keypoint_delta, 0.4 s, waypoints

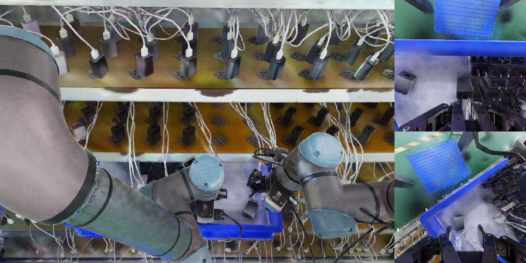R 185 729 470, -22 95 24, -79 -31 52, 53. L 27 803 521, 1 92 39, -100 0 2, 15. Camera 661, 1 70 71, 100 -1 0

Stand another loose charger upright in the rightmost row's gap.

R501500500503501497496498502 L489504502513500500483500500
